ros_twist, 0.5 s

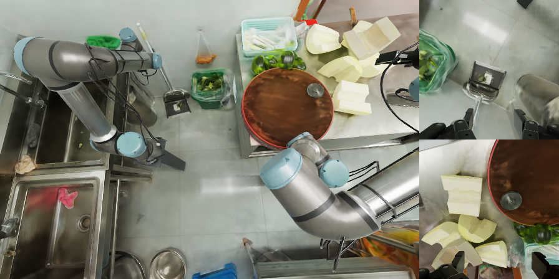R 375 -512 430, 50 -1 -87, 0 100 -1, 87. L 549 582 3, 8 5 -100, -64 77 -2, 57. Camera -118 3 980, 24 11 -96, 16 -99 -7

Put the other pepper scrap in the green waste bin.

right_twist: {linear: {x: 0.000, y: 0.000, z: 0.000}, angular: {x: 0.00, y: 0.00, z: 0.00}}
right_gripper: {position: 0.087}
left_twist: {linear: {x: -0.270, y: 0.094, z: 0.061}, angular: {x: 0.01, y: 0.02, z: 0.27}}
left_gripper: {position: 0.058}
